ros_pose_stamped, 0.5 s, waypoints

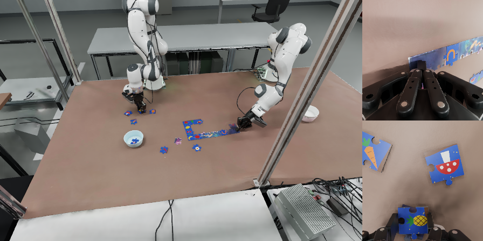R 305 -637 15, 0 0 -100, -81 -59 0, 44. L 587 7 16, 1 -57 -82, 1 -82 57, 0. Camera 1492 -486 987, -73 9 -68, 12 99 0
right_pose: {position: {x: 0.3054, y: -0.6375, z: 0.0155}, orientation: {x: -0.891, y: 0.454, z: 0.001, w: 0.000}}
right_gripper: {position: 0.0440}
left_pose: {position: {x: 0.5873, y: 0.0066, z: 0.0156}, orientation: {x: 0.955, y: 0.007, z: 0.003, w: 0.298}}
left_gripper: {position: 0.0001}

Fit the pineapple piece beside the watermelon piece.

right_pose: {position: {x: 0.3734, y: -0.4433, z: 0.0384}, orientation: {x: -0.830, y: 0.558, z: -0.003, w: -0.002}}
right_gripper: {position: 0.0334}
left_pose: {position: {x: 0.5875, y: 0.0058, z: 0.0106}, orientation: {x: 0.955, y: 0.008, z: 0.002, w: 0.297}}
left_gripper: {position: 0.0000}
